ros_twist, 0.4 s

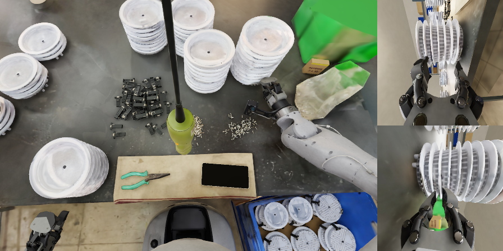R 638 -316 71, 95 28 -13, 12 3 99, 14. L 180 400 84, 96 -28 -9, -8 2 -100, 60. Camera 246 -2 693, 32 -1 -95, -3 -100 0

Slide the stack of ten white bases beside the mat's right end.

right_twist: {linear: {x: 0.017, y: 0.005, z: -0.002}, angular: {x: 0.00, y: 0.00, z: 0.00}}
right_gripper: {position: 0.011}
left_twist: {linear: {x: 0.000, y: 0.000, z: 0.000}, angular: {x: 0.00, y: 0.00, z: 0.00}}
left_gripper: {position: 0.060}
